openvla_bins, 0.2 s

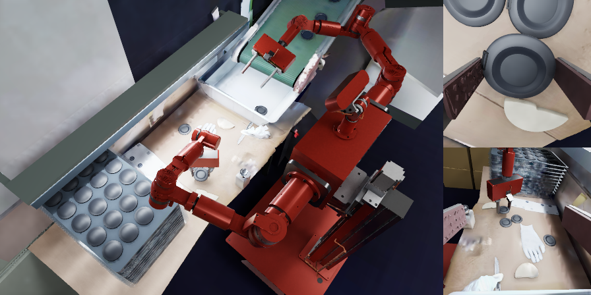R 129 -285 1275, -65 76 1, -74 -64 22, 94. L -92 116 1385, 0 54 84, 100 0 0, 67. Camera 1281, 0 -53 -85

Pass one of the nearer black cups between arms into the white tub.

128 128 128 128 128 128 255 128 126 125 128 128 128 154
